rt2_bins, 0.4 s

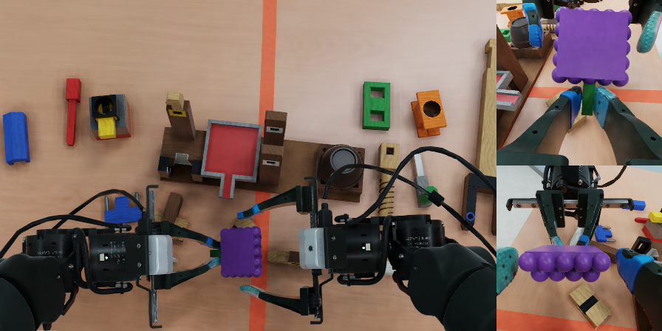R 185 8 98, -3 99 -16, 99 6 16, 77. L 187 46 66, 11 -96 -25, -98 -7 -16, 8. Camera 44 4 914, 29 1 -96, 3 -100 0

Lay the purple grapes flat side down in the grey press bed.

0 128 130 127 129 129 130 193 128 128 128 129 128 128 255
